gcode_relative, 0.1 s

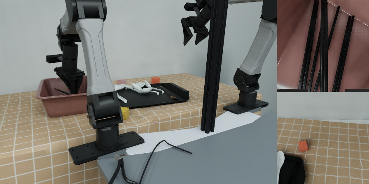R 334 -293 237, 74 2 -67, 1 -100 -2, 74. L 367 290 57, 22 8 -97, 33 -94 0, 9. Camera -502 490 330, 83 -48 -30, -50 -87 0

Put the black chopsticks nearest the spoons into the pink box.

T2 G91 G1 X-0.2 Y0.0 Z-3.1 A0.0 B0.0 C0.0 S0.0
